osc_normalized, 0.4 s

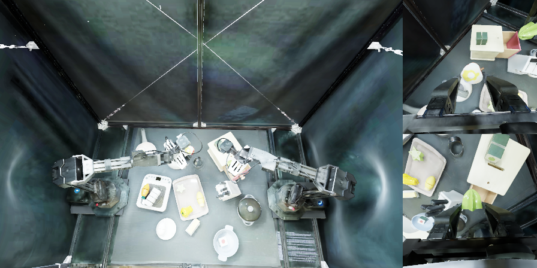R 123 -175 191, 12 18 -98, 80 -60 -1, 46. L 192 55 192, 45 -56 -70, -79 -62 -2, 52. Camera -219 -10 1237, 44 0 -90, 2 -100 1

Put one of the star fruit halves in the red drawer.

[0.107, -0.159, -0.239, 0.007, 0.003, -0.276, 0.90, -0.055, -0.196, 0.002, -0.092, -0.053, 0.075, 0.63]
